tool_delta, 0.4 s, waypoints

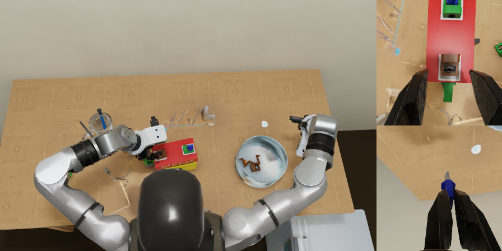R 360 878 372, 7 91 41, -98 -2 21, 6. L -85 889 300, 47 87 12, 25 0 -97, 43. Camera 1046, 1 92 39, 100 -1 0

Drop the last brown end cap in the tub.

R508495515501501499494 L501500499500500500501
